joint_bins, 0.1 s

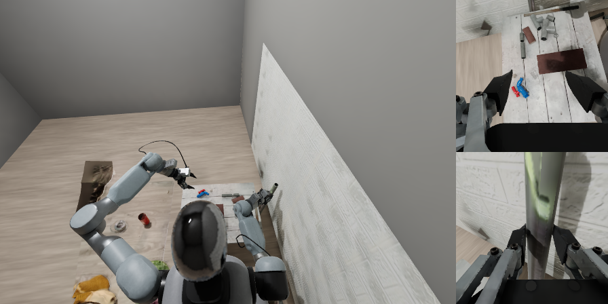R joints -48 82 14 91 34 -10 75, 560 -378 374, 55 -74 -39, -82 -56 -9, 32. L joints -33 -37 58 -85 -38 19 68, 539 121 567, 8 -60 -79, -99 8 -15, 69. Camera -123 -64 1553, 68 -2 -74, -4 -100 -1

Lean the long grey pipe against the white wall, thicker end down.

128 126 125 125 131 131 129 0 128 128 128 128 128 128 128 193
